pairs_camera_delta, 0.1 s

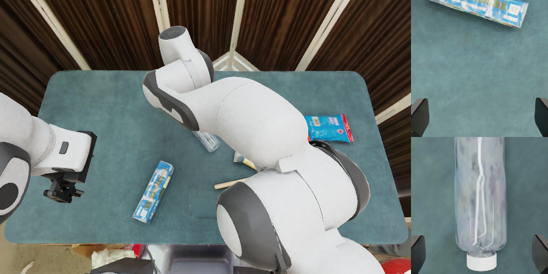R -46 -90 845, 11 52 85, -81 55 -23, 85. L -290 86 546, -1 39 92, -7 92 -39, 85. Camera 847, 1 -37 -93

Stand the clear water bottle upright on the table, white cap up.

R: position x=+1 y=+10 z=+12 rotation rx=-0.3 ry=-0.1 rz=-0.3
